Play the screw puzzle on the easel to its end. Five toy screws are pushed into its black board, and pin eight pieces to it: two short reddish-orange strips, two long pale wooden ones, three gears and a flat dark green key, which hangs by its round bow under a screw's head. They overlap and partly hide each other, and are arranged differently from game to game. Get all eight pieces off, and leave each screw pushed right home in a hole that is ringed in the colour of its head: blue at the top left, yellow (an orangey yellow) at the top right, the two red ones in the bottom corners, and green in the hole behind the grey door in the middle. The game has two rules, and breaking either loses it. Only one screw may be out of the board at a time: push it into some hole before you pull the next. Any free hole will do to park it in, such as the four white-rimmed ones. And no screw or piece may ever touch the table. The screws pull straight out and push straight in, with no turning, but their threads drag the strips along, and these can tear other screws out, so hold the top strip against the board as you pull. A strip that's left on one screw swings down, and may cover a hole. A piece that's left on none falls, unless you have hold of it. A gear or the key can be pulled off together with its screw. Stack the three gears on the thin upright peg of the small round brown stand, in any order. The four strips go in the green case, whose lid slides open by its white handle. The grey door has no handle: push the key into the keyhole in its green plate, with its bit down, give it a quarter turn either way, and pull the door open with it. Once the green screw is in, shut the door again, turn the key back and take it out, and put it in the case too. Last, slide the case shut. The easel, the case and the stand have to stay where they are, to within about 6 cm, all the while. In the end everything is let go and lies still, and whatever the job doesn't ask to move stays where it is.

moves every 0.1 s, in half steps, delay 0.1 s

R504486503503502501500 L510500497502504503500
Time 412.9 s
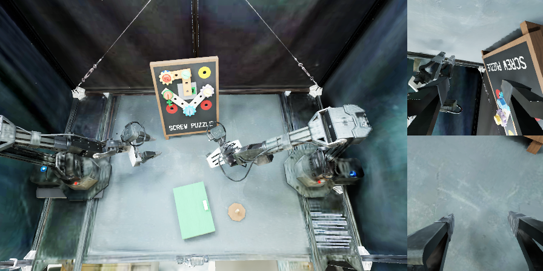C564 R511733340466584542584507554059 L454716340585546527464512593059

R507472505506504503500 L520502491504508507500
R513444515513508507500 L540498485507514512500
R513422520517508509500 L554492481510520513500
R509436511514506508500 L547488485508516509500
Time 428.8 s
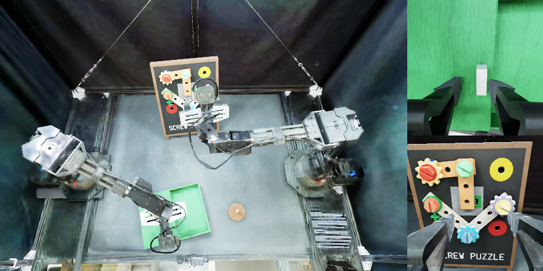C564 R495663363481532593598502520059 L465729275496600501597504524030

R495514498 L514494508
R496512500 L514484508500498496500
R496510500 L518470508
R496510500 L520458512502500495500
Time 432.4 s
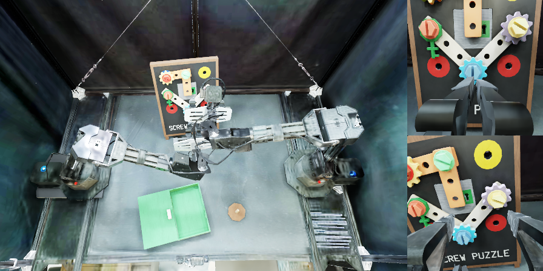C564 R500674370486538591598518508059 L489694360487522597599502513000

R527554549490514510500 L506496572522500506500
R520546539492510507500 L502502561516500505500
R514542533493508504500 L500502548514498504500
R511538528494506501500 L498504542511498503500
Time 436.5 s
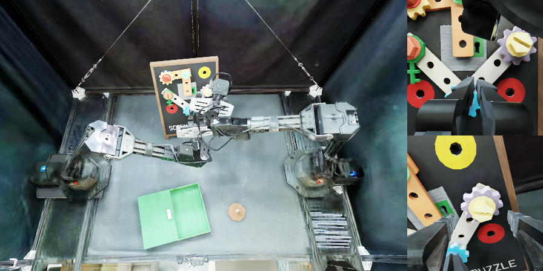C564 R503684382490543590596528497059 L489695373487509599599503513000

L501496506
R503506501 L502496503
R504506503 L500500504
R502506503501498497500 L502502508502502499500
R503508510502496495500 L505504513
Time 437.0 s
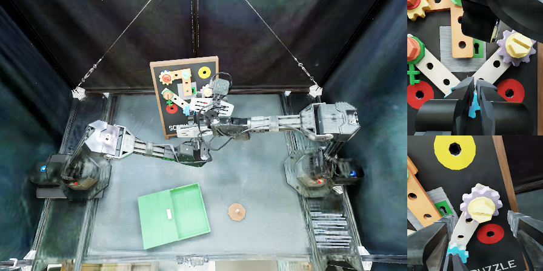C564 R504685382490543590596528497059 L489695374487508599599503513000

R503512514502496495500 L504508516
R502514512501496493500 L502506512
R501514511501496493500 L501504506
R501516511501496493500 L500502504
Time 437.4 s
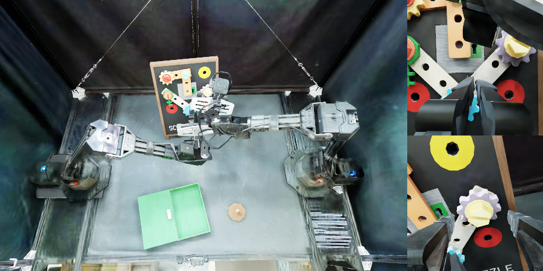C564 R504686384490543590597525499059 L490696375487508599599504512000

R500516509501496493500
R500514504
R501510502
R497508504
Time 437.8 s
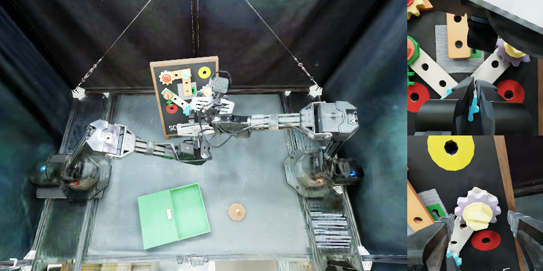C564 R504687385489543589597523500059 L490696375487508599599503512000

R493506508502500499500
R493506513
R491506517
R492506514 L497506504
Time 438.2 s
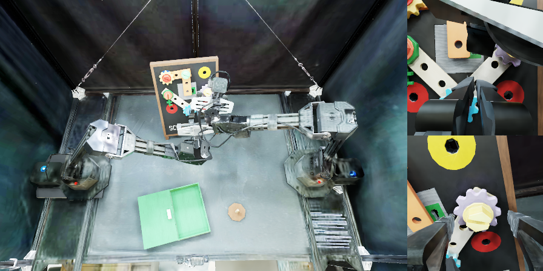C564 R504688386489543590597522501059 L490696376488508599599503512000

R494506515 L497510506
R496500509 L497512511
R495500503 L494510515
R494500501 L495508512
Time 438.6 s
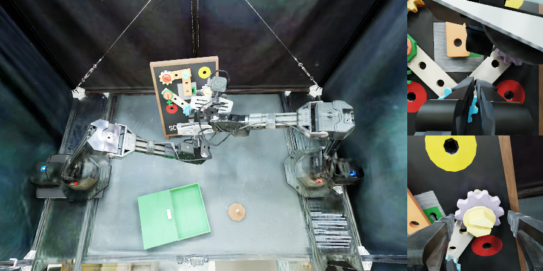C564 R504689387490543590598522500059 L490697377488508599599502512000

R495498503 L495508512
R494498501 L497508511
R494498501 L496506509
R497498502 L497508511
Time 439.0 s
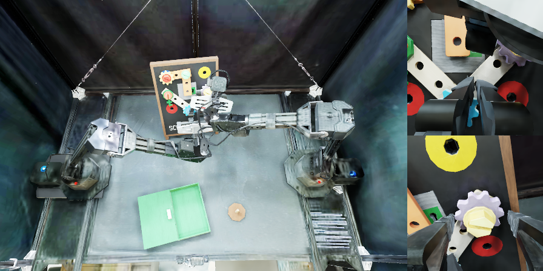C564 R503689388490543590598522500059 L490698379488508599599502512000

R496498500 L495510512497500504500
L495510512
L493514516
L488512520
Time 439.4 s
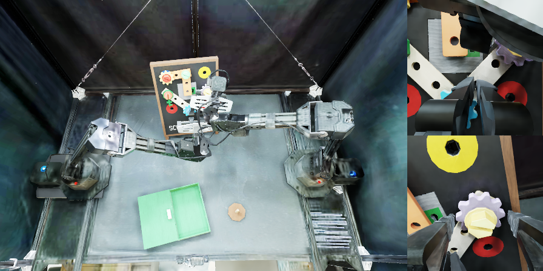C564 R503689388490543590597522500059 L490698379489508599599502511000

L490512519
L488516520
L485516527
L486516524
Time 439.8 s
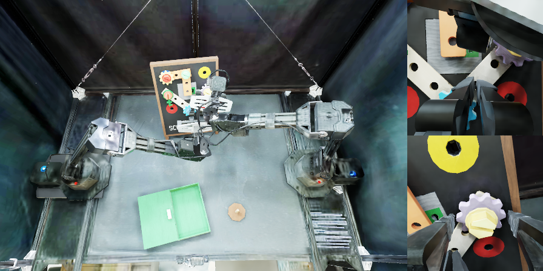C564 R503689388490543590597522500059 L490698380490507599599502510000

L484516525498494501500
L500500500500500500500
L500500500
hold
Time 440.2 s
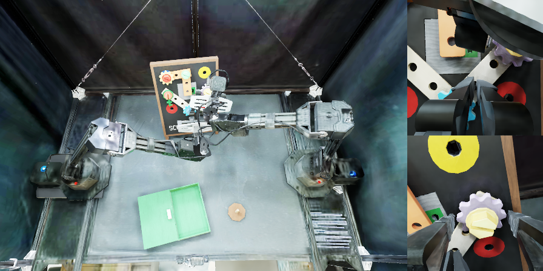C564 R503688388490543590597523500059 L491698380490507599600502510000

hold
R503496496 L498508505
R503494494499500503500 L496512509
R503494494 L496512509
R503494494 L498512508
R504494495 L493510508
R504494495499500503460 L494508506
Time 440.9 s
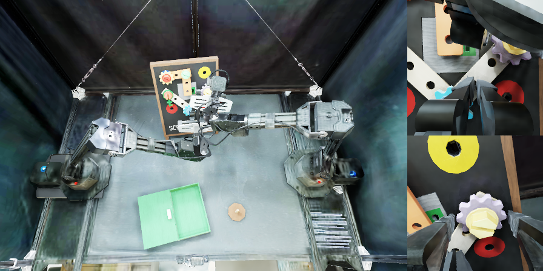C564 R503688388490543590597523500059 L491698380491507599600502509000

R504492495499500503460 L494508506
R506494494498500501460 L494508506
R503494494498498501460 L492508507
R503492494498498501460 L492510507
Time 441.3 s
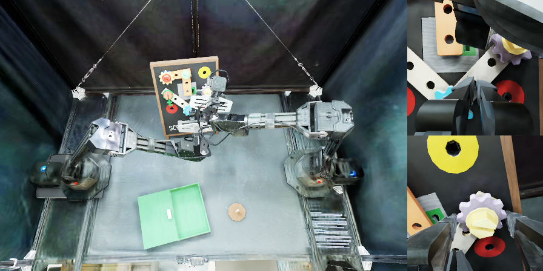C564 R503688388490543590597523500053 L491699380491507599600502509000

R503494494 L492508507
R504492495 L493508508
R504494495 L492508507
R504492495 L492508507
R503492494 L492508507
R503492494 L492508507
R504492495 L494508506
R506494494 L492506507
R503492494 L493508508
R506494494 L493508508
R504494495 L492508507
R504494495 L494508506
R504494495 L494506506
R503494494 L493508508
R503494494 L494508506
R504492495 L494508506
R503498496 L492506507
R503500498 L494506506
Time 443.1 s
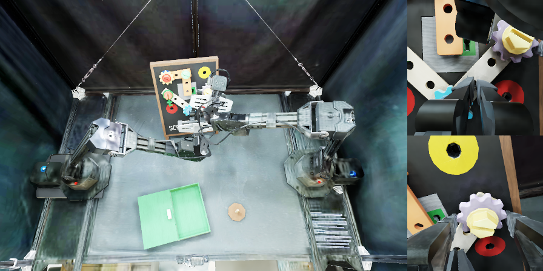C564 R503688388489543589597524500053 L491699380491507599600502509000

R503498496 L492508507
R503500496 L494506506
R503498498 L494506506
R503498496 L494506506
R503500496 L492508507
L494508506
R503500498 L494506506
R503498498 L494504506
L494506506
L494506506
L494506506
L494504506
R501494493501502502490 L493500504
R498486485 L491494505
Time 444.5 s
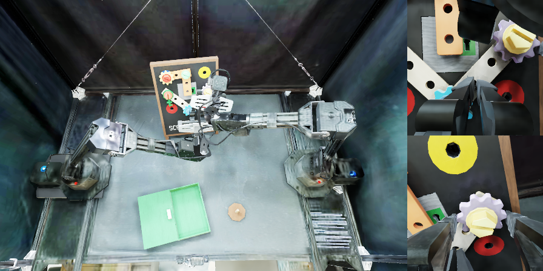C564 R503688387489544589597524500053 L491699380491507599600502509000

R503486480 L492492507
R505490476500500500490 L492494507
R504488475 L492494507
R502488476 L492494507
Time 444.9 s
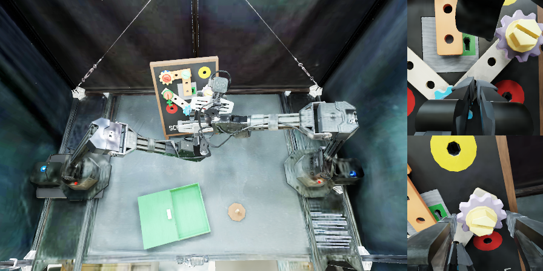C564 R504686384489543590597524500053 L491699380492506599600502508000

R503488473 L492496507
R502486467 L492492507
R503488464 L491494505
R501490465 L492494507
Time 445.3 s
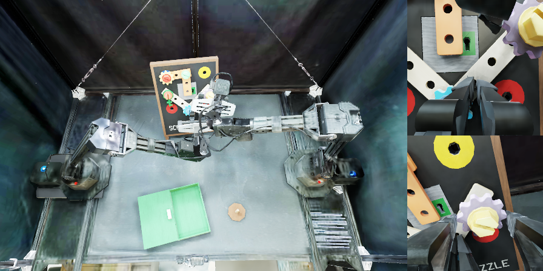C564 R505683380490543590597524500053 L491699380492506599600502508000

R500494472 L491494505
R500496479 L491494505
R498496485 L492494507
R498494485 L494494506
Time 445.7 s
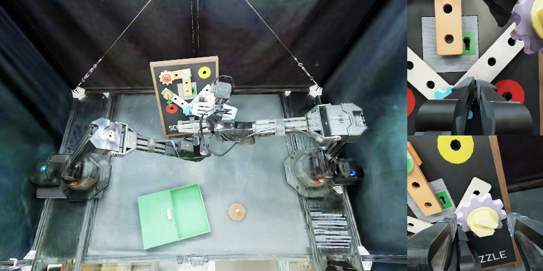C564 R506682376489543590597524500053 L491699380492506599600502508000

R495492482 L494496506
R492490482 L492494507
R492492486 L492494507
R491492491 L491496508
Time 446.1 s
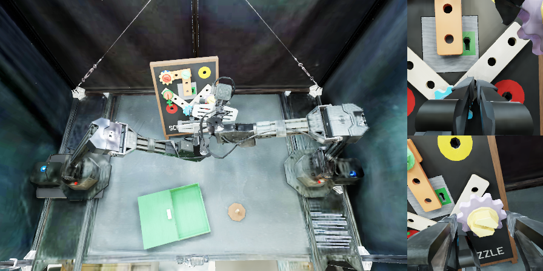C564 R506681374490543590597523500053 L491699380492506599600502508000

R493492495 L491496505
R493494495 L492494507
R492496498 L492492507
R491494496 L492494507
R491496496 L491494505
R491496496 L491494505
R492496498 L492496507
R492496498 L494494506
R491496496 L492494507
R491496496 L491496505
R491496496 L492494507
R492496498 L493494504
R491498496 L492494507
R491496496 L494494506
R494498497 L492494507
R493500495 L491494505
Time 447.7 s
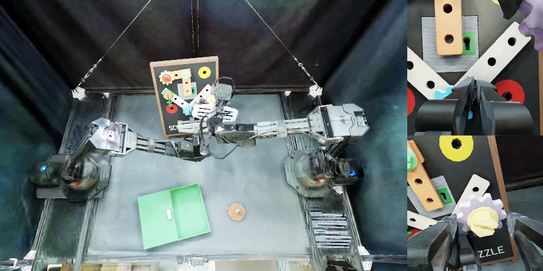C564 R506680373490543590597523500053 L491699380492506599600502508000

R494500497 L492494507
R495498498 L492494507
R495500498 L494494506
R494500497 L492494507
R495500498 L491496505
R493500499 L492496507
R495500498 L493494504
R495500498 L493494504
R500496488 L497490499
R506494478501496502490 L501486493498498497500
R522484458499492503490 L500484484498498497514
R539480446499490498490 L500480475498498497505
R529484458499492498490 L502480476
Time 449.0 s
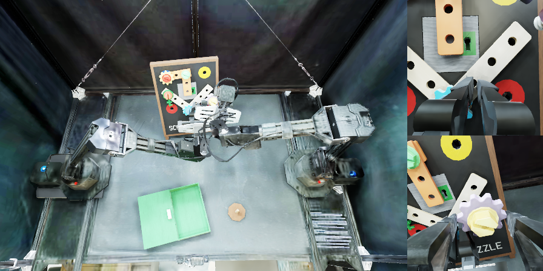C564 R508678369487543589597524503053 L491699380491507599600502509004

R534486458499490498490 L503478473494498494500
R545486457499490498490 L508470466492500491505
R551480448497488499490 L510468460491500489506
R553482443497486499490 L512468459488500482506
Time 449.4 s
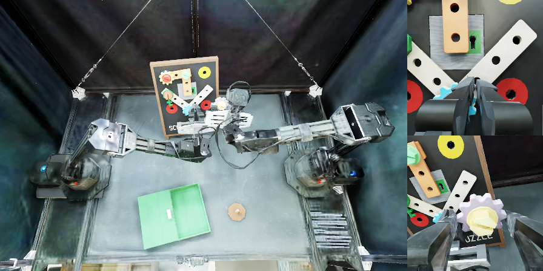C564 R515673361481544588596525508053 L490699378488510599599502512000

R553482443499486498490 L511466457482498476506
R542490451499488498490 L510464460485500477505
R531496457500490496490 L508462466482498471505
R524500461500490496490 L507460471476494465505
